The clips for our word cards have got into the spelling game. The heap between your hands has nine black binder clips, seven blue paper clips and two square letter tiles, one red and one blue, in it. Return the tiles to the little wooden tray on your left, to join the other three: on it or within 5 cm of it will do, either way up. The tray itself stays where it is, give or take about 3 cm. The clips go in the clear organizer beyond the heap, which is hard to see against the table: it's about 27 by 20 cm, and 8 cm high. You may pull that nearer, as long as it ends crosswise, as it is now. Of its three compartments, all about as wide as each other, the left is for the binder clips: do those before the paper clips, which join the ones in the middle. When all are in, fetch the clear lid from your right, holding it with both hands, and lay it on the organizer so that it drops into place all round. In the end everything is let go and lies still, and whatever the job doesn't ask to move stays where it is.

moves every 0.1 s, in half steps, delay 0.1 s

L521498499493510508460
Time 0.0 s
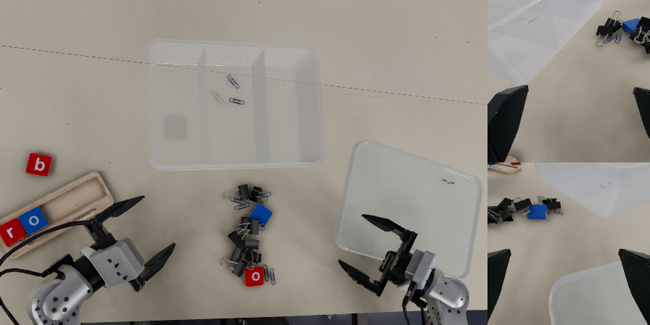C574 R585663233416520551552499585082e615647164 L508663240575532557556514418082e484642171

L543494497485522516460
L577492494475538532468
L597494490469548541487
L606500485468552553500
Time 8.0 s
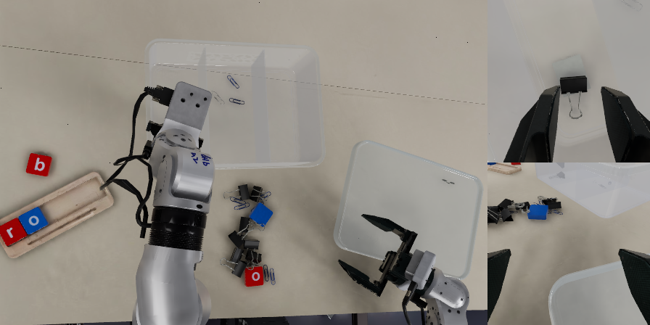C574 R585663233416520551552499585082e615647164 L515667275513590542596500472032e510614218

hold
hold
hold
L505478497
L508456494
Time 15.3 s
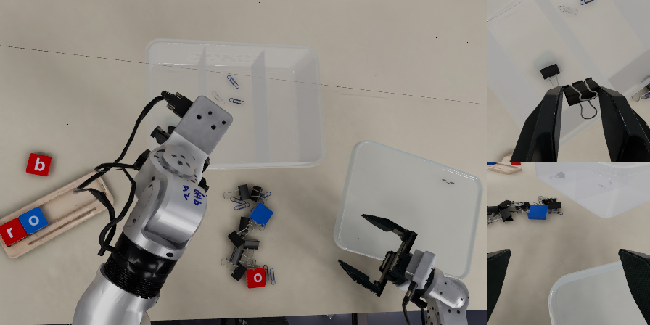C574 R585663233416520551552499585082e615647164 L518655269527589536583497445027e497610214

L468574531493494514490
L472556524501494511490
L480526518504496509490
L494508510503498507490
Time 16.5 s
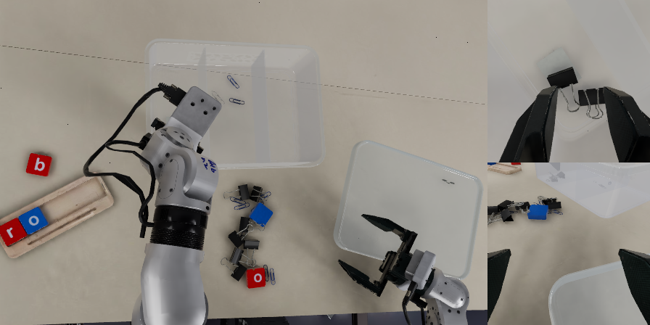C574 R585663233416520551552499585082e615647164 L516667273521592534585500447035e510614218

hold
hold
hold
hold
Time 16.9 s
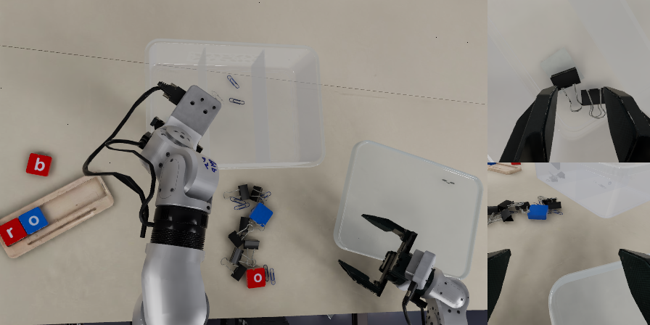C574 R585663233416520551552499585082e615647164 L516667273520592534585501447035e509613218

hold
L505476496
L506452490
L511426473504500494500
L515414457506500490500
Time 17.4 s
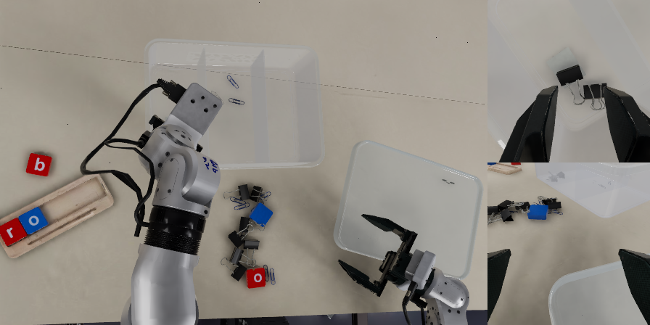C574 R585663233416520551552499585082e615647164 L514660272518592536586503448035e503610217

L532426427505528496500
L551446407499554503500
L552478404493574512500
L552500409489582519500
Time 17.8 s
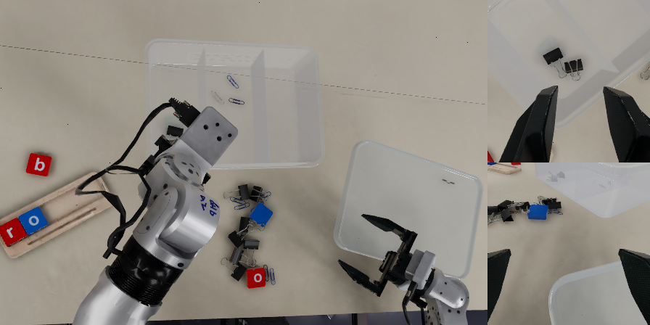C574 R585663233416520551552499585082e615647164 L519649259525591532571506430035e493605212

L546516419487586524500
L537520425488586526500
L537524423489584527500
L537526423489584527500
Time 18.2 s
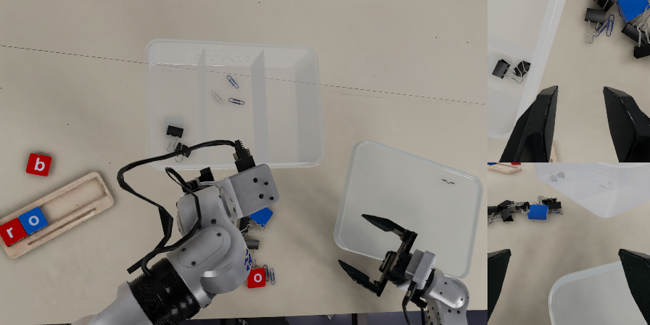C574 R585663233416520551552499585082e615647164 L527651246522597513524507403035e492601211

L541532419492584526500
L545536417494586525500
L548546411498584523500
L551550407501582521500
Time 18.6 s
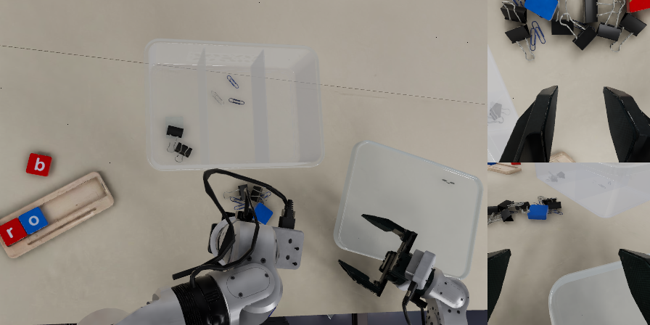C574 R585663233416520551552499585082e615647164 L535657230508600500471502404035e497600214

L543546422503564516500
L533536443505548511500
L516520473504524505500
L506508488503508501500
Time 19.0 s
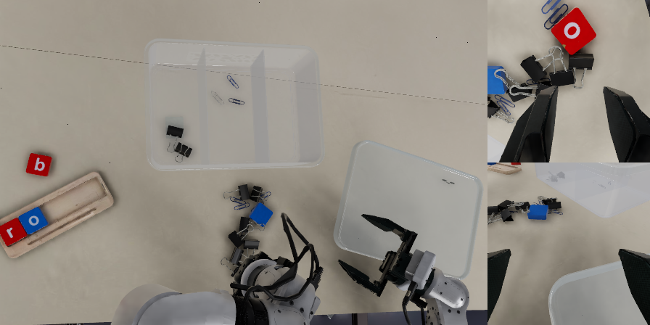C574 R585663233416520551552499585082e615647164 L542664218499600500440499420035e505602218

hold
L504500498
L505502497
L505502497
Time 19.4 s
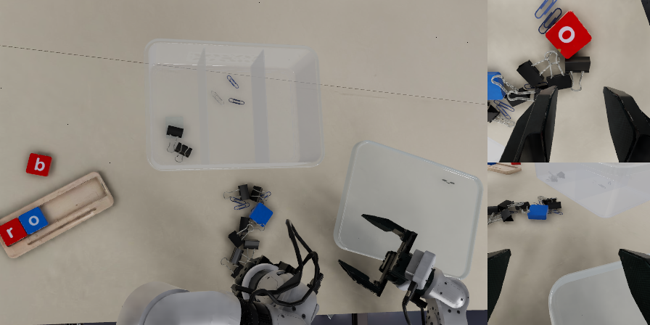C574 R585663233416520551552499585082e615647164 L541664218499600501440500420035e506602218

L505500497
hold
hold
hold
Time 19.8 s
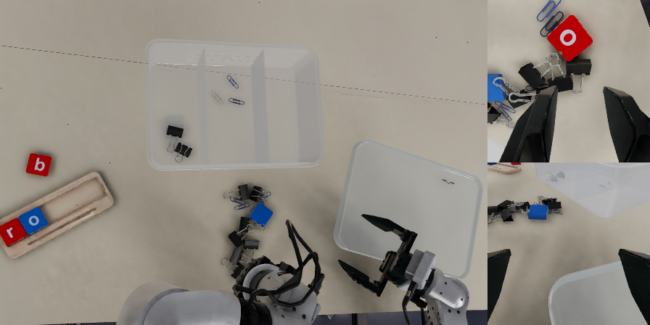C574 R585663233416520551552499585082e615647164 L542664218500600501441501420035e506603218

hold
L500524500
L500548500
L499556503
L498550505
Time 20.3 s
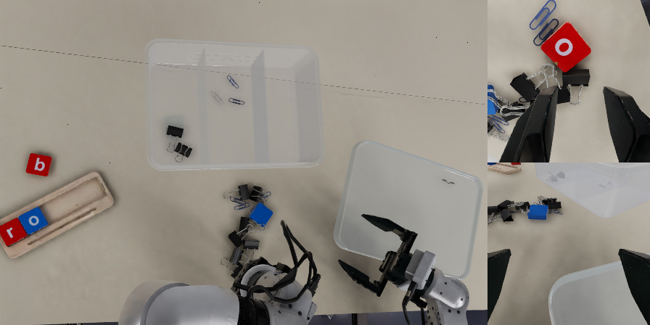C574 R585663233416520551552499585082e615647164 L542671217500600499441500419035e507607218

L496530506
L496516506
L497508504500502500466
L497508504500500500466
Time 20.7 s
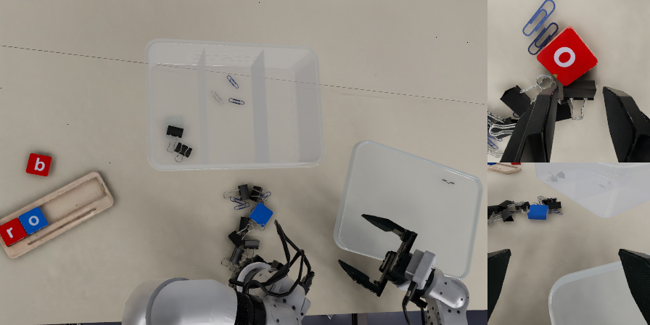C574 R585663233416520551552499585082e615647164 L543674219502600502440503420024e508610218

L492506497497500504477
L491506495497500504477
L491506495497500504477
L492488497
L492468497
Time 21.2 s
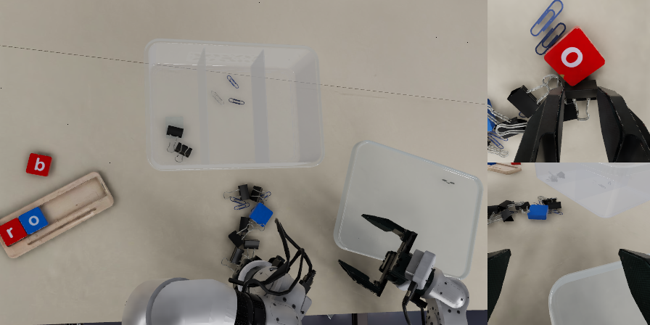C574 R585663233416520551552499585082e615647164 L543674219501600501440502420024e507608218

L490440502
L492422506
L489430510
L488446512
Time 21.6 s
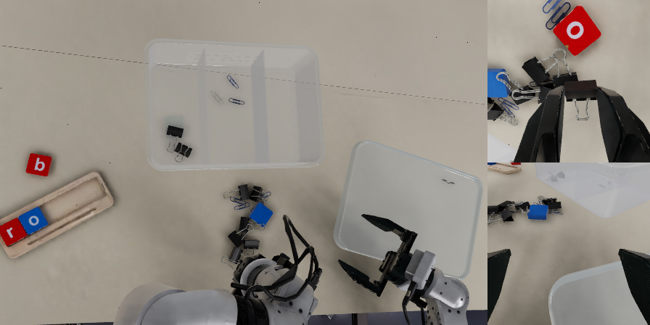C574 R585663233416520551552499585082e615647164 L541662221500600502441502420024e505601217

L492472506
L496488502
hold
hold
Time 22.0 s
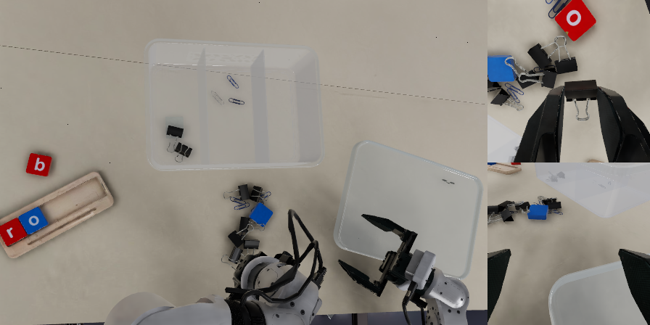C574 R585663233416520551552499585082e615647164 L540659221500600500440500420024e502597216

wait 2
L494494512501482493490
L489490523500466487490
L481484535499442474490
L480480543498428468490
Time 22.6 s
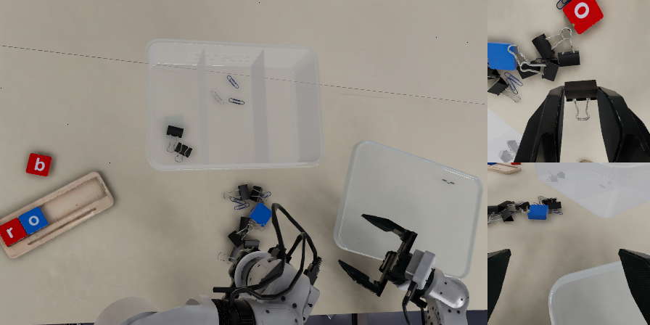C574 R585663233416520551552499585082e615647164 L538657225507600501455504411024e498598214

L477474551499418465490
L479470554501418464490
L475468559501416464490
L473468559503416463490
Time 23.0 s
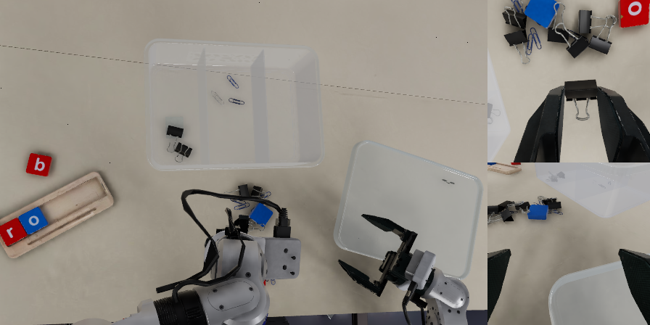C574 R585663233416520551552499585082e615647164 L531653235527596510513507401024e489602209

L471464565503416465490
L468462568504416467490
L458458580508414470490
L446456587511412473490
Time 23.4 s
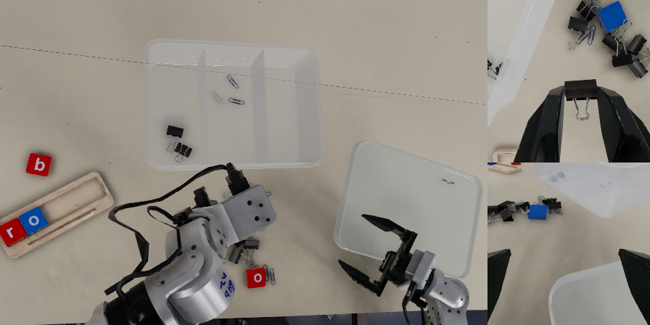C574 R585663233416520551552499585082e615647164 L525648246534590528557504418024e486606207

L442472598509414482490
L441492603503416488490
L454534590491430500490
L468566577481444507490
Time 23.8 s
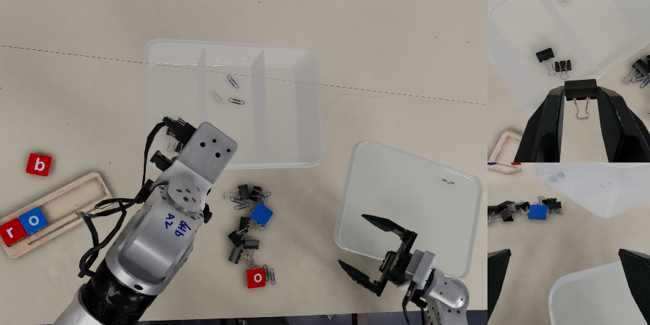C574 R585663233416520551552499585082e615647164 L516647263523587544589499455024e492608211

L477584559481464511490
L467592547485472516490
L465586525492484515490
L467580509493490512490
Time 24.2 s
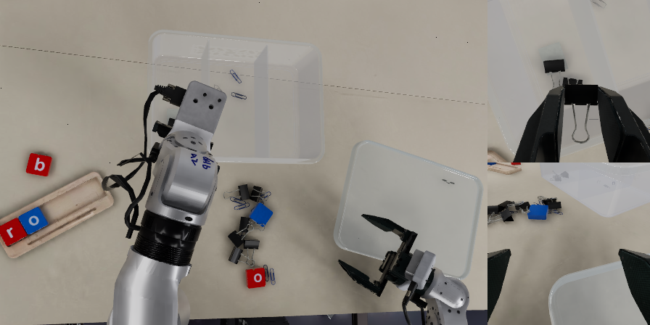C574 R585663233416520551552499585082e615647164 L517661272514591538595498470024e505610218

L484542508499496507490
L499512507503500505490
L498498505503500505514
L502496504502502504509
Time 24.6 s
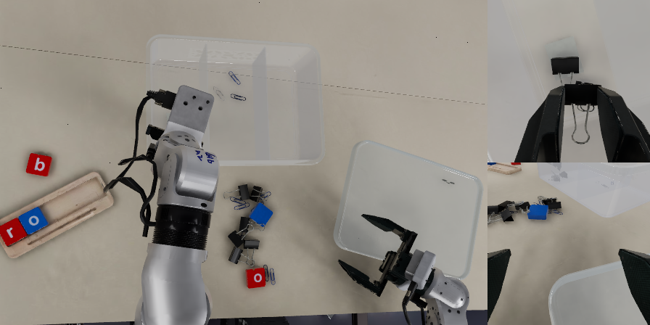C574 R585663233416520551552499585082e615647164 L516667273512592538596499472025e510612219

L498498501500502504506
L499496503
L499496503
L497496504
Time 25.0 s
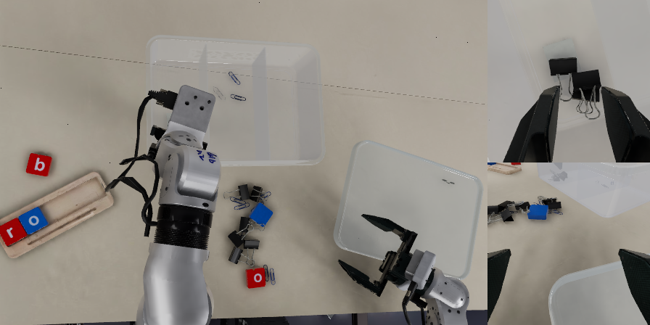C574 R585663233416520551552499585082e615647164 L516667273512592537596499472032e511612219

L499496503
L499496503
hold
hold
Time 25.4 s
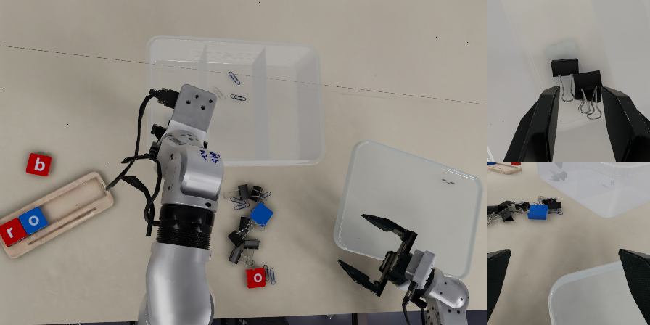C574 R585663233416520551552499585082e615647164 L516666273511592538596501471032e511612219

hold
hold
L503476496
L506452490
L512424474505500496500
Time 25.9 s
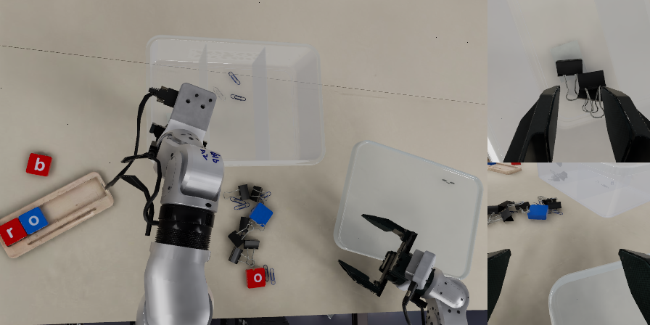C574 R585663233416520551552499585082e615647164 L514663273508592538596503472032e508611218

L518408463507502492500
L533416438506530493500
L547434422501558497500
L546468419496580506500
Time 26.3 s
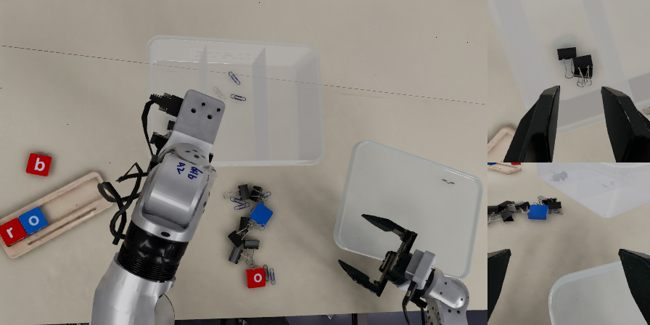C574 R585663233416520551552499585082e615647164 L516649265513590541592505461032e497608215

L547494422490588511500
L535516430487590519500
L535522433485590520500
L531530430485590520500
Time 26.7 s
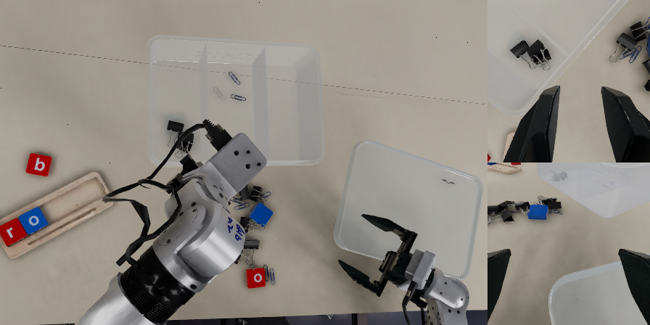C574 R585663233416520551552499585082e615647164 L524648253524594524558506419032e493602212

L531532430485590520500
L535536428488588521500
L537538429492588520500
L543548422493590519500
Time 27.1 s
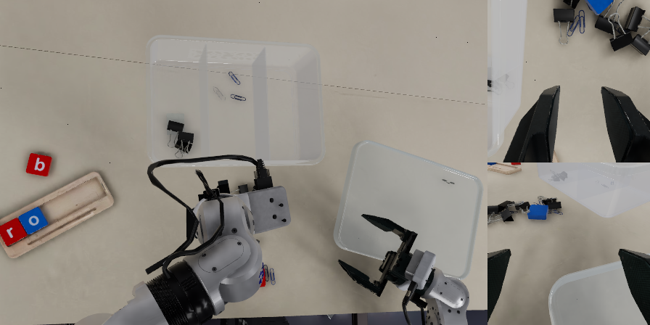C574 R585663233416520551552499585082e615647164 L531654240519598504506503400032e494599212

L546554419496590515500
L542552429499574512500
L535546443502556508500
L519528471504528503500
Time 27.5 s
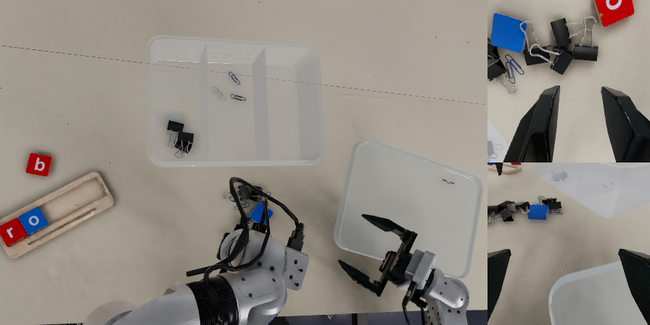C574 R585663233416520551552499585082e615647164 L538663227509599495459500409032e498601215

L507512488502510499500
hold
hold
hold
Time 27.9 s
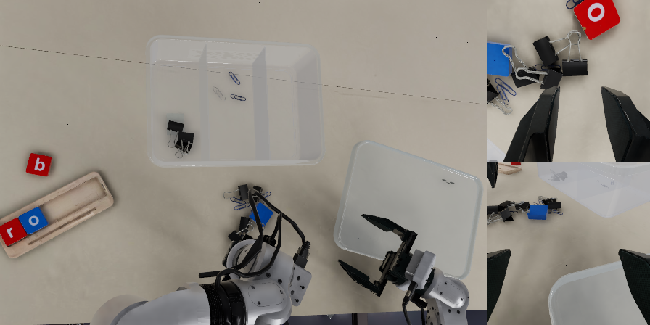C574 R585663233416520551552499585082e615647164 L539664225508600496454500411032e500602216

hold
L505498502
L504498503
hold
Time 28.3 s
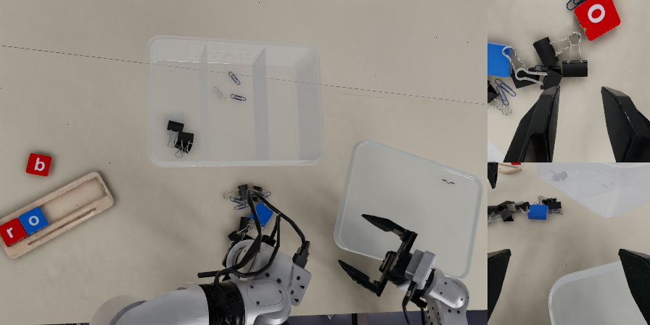C574 R585663233416520551552499585082e615647164 L539664225509599496455500411032e499602216

hold
hold
L506522499
L510546498
L506554499
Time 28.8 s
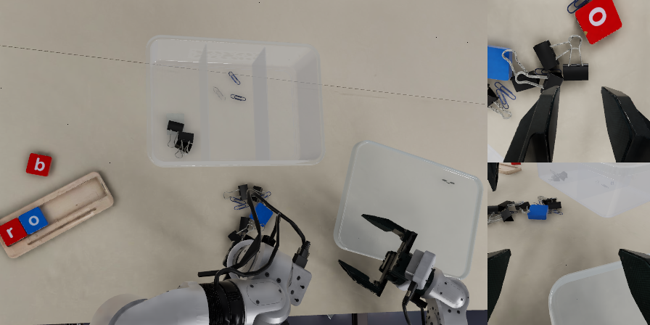C574 R585663233416520551552499585082e615647164 L540668224510599495455500411032e500604216

L501548502
L499530503
L501516502
L498506501501502502469
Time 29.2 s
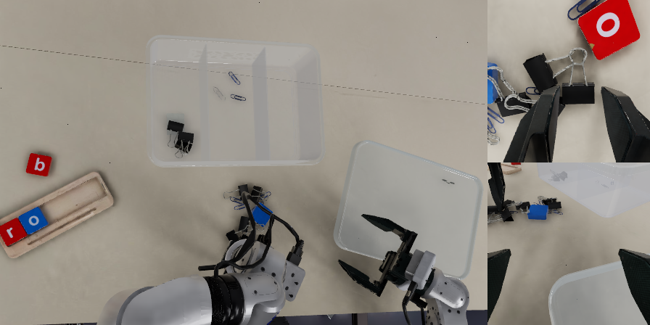C574 R585663233416520551552499585082e615647164 L541674225510599496455501411032e502609217

L499504498498502501469
L499502498498502501478
L499502498498502501478
L498504496499502503478
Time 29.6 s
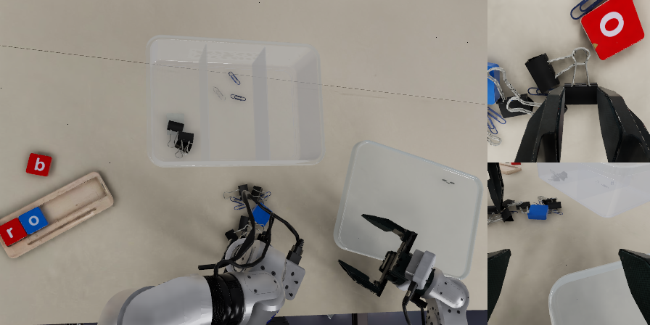C574 R585663233416520551552499585082e615647164 L541674225510599496455501411024e502608217

L498484496
L498464496
L496436502
L496418506
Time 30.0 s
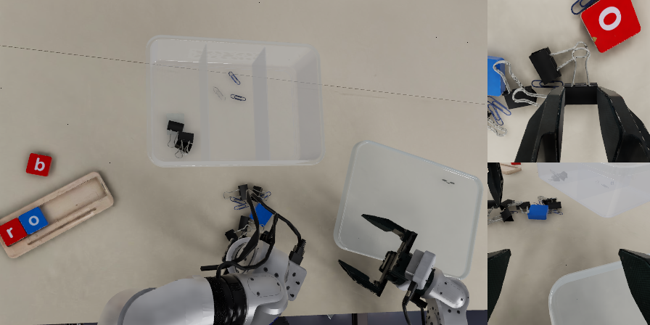C574 R585663233416520551552499585082e615647164 L540669226508600497454501411024e501605216

L492428511
L490444511
L494470507
L500484504
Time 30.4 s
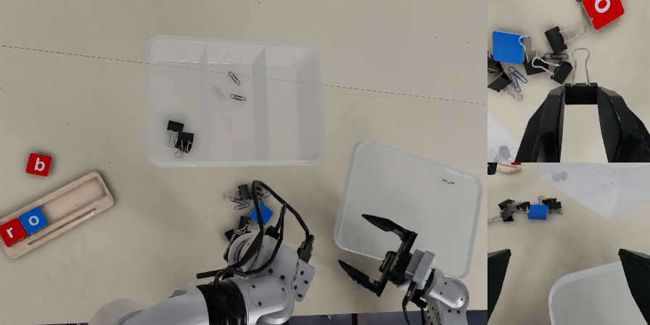C574 R585663233416520551552499585082e615647164 L538659228508600495454500411024e499598215

L503494501
L504494503
L504494503
L504494503
L503496501
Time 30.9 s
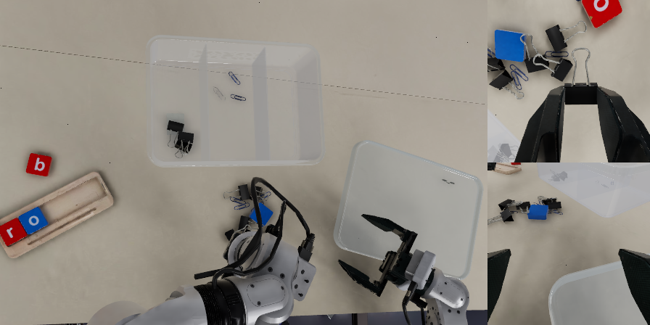C574 R585663233416520551552499585082e615647164 L538658228508600495454500411024e499598214

hold
hold
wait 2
L494494512501480493490
L488488521501462488490
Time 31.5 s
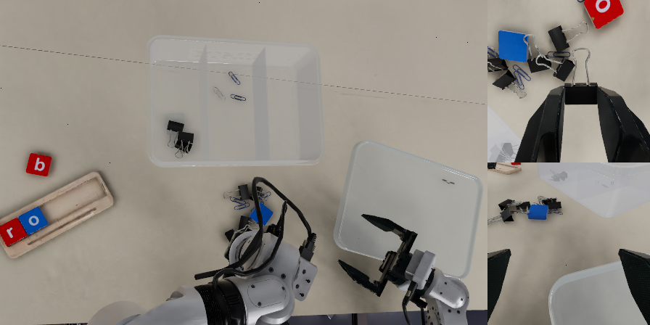C574 R585663233416520551552499585082e615647164 L538657229510599496456501410024e497598214

L477482535500436482490
L474476543500420478490
L469472550502410472490
L469470552502410472490
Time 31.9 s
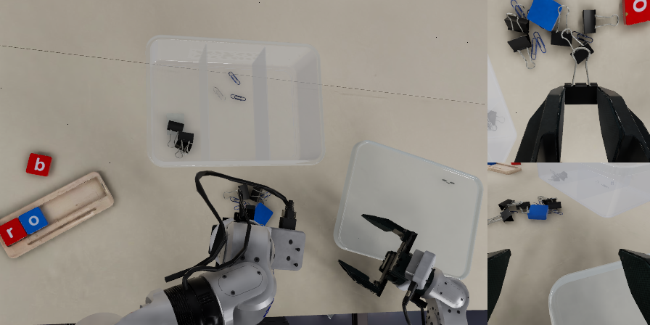C574 R585663233416520551552499585082e615647164 L533654236522597505500505400024e492600211

L467470556506410471490
L467470560508410470490
L460470565511410468490
L456468572515412466490
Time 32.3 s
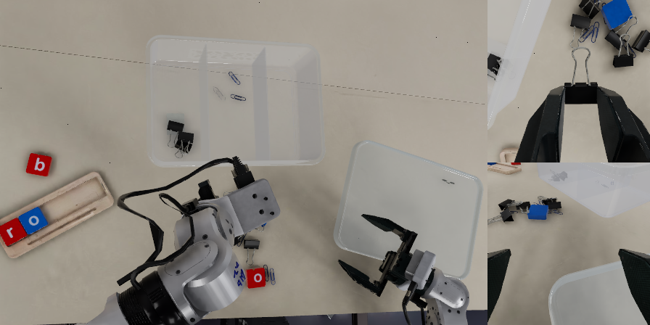C574 R585663233416520551552499585082e615647164 L526650247531592525554505416024e488604208

L448478587520416468490
L444488602524418471490
L456516612516432483490
L470540609506444493490
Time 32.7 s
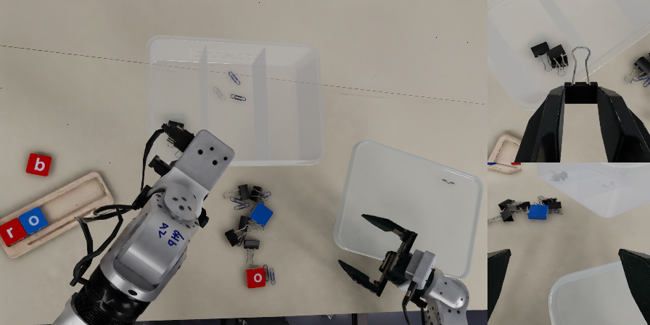C574 R585663233416520551552499585082e615647164 L517649263527583549588500453024e489609209

L476562593497462504490
L470574576495470509490
L473572550495484509490
L474564534500490509490
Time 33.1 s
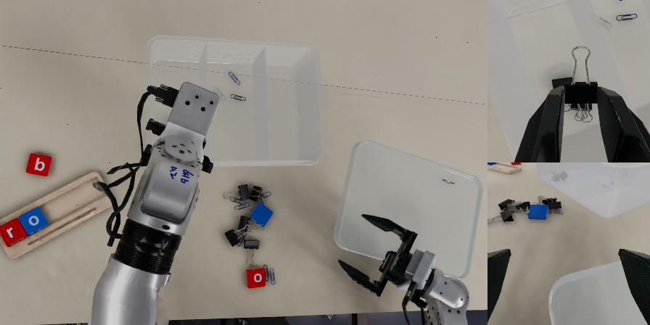C574 R585663233416520551552499585082e615647164 L517660277519584550595497469024e500612216

L484536518502496508490
L498512510503500507490
L500500504503502505514
L504498503503502505508
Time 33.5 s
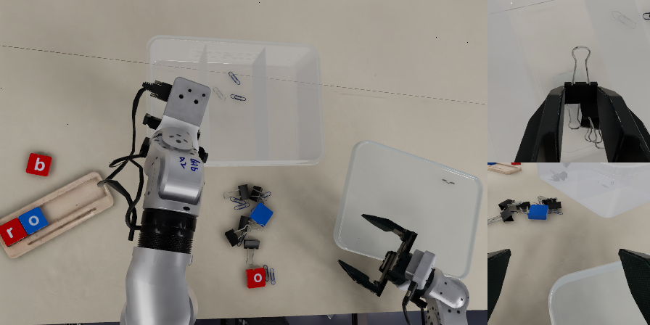C574 R585663233416520551552499585082e615647164 L516665279516584551596499472025e507614218

L502498504500502504505
hold
hold
L496500500503502505500
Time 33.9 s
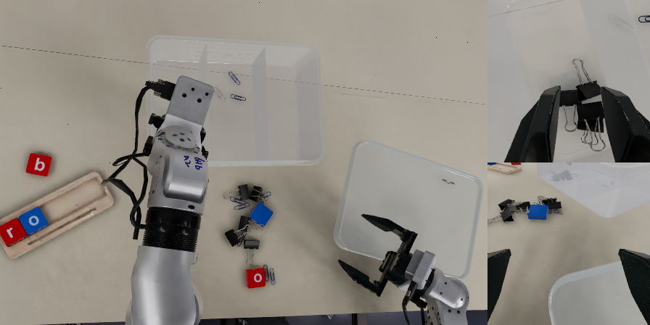C574 R585663233416520551552499585082e615647164 L516665279516585551596499472031e508614218

hold
hold
L504502498
hold
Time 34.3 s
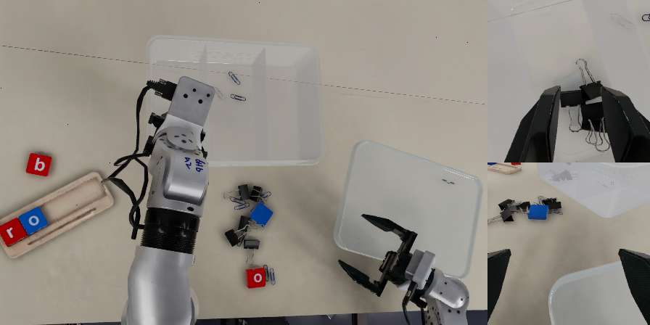C574 R585663233416520551552499585082e615647164 L516665280515584552596501471031e507614218

hold
hold
hold
hold
hold
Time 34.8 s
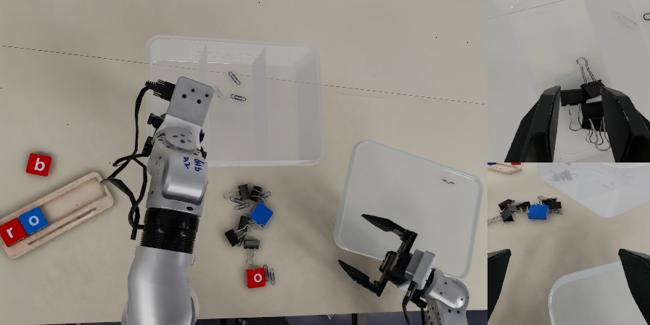C574 R585663233416520551552499585082e615647164 L516665279515584551596501471031e506614218

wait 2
L502476495
L506454488
L511430466503502496500
L515418448505504496500
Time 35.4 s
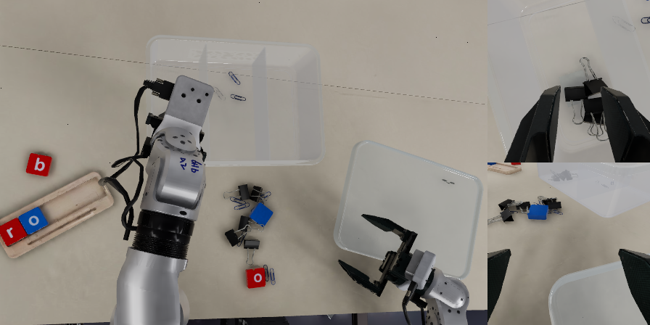C574 R585663233416520551552499585082e615647164 L514659278513584553596503473031e501613215

L526424419508514494505
L541434401508526494505
L556464389502548495500
L569486390496564497500
